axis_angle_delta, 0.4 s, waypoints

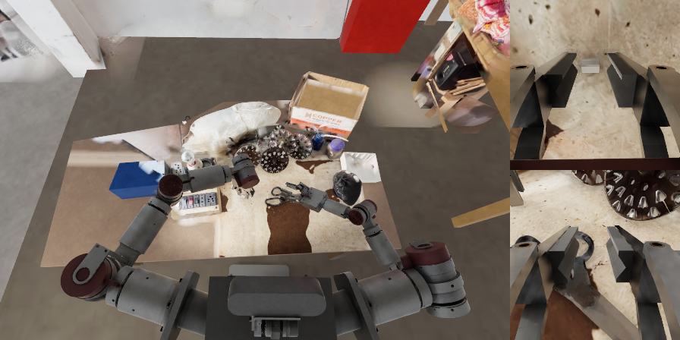R 427 -113 59, 52 66 -54, 79 -62 0, 27. L 408 85 25, -1 0 -100, -38 -92 0, 29. Camera -2 38 1191, 42 0 -91, 0 -100 1

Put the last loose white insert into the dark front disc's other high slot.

right position: 0.0 0.0 0.0; rotation: 0.57 0.28 0.77 0.1; gripper: 2.7
left position: 0.0 0.1 -0.4; rotation: 0.52 0.85 -0.06 0.2; gripper: 3.0
